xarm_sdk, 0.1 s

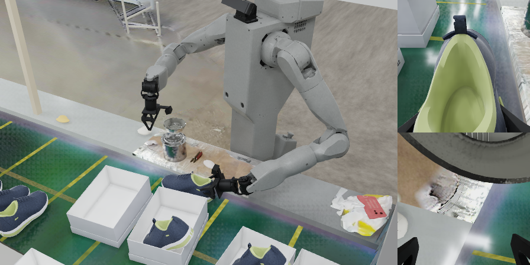R 464 -239 171, 4 2 -100, 68 73 4, 89. L 423 170 40, 55 -77 -33, -81 -58 0, 64. Camera 1258 1398 1351, -45 -69 -56, -84 55 0
right.set_servo_cartesian([464.5, -238.8, 170.8, 177.9, 0.8, 137.2])
right.set_gripper_position(841)
left.set_servo_cartesian([423.0, 170.2, 40.4, 179.9, -71.0, -54.5])
left.set_gripper_position(605)

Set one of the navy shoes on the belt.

right.set_servo_cartesian([464.6, -238.9, 170.9, 177.8, 0.8, 137.2])
right.set_gripper_position(840)
left.set_servo_cartesian([423.8, 169.9, 39.6, 179.8, -70.9, -54.0])
left.set_gripper_position(848)
